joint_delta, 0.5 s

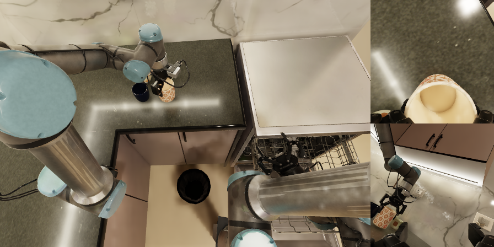R joints 4 -63 140 -50 -40 -51, 347 -301 1019, 60 74 29, 58 -66 48, 88. L joints -100 -105 -116 -50 90 -80, 506 165 922, 0 0 -100, -98 18 0, 80. Camera 33 -155 1662, 40 21 -89, 33 -94 -7

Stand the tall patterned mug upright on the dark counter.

R498500498496498498500 L501497496506500501459
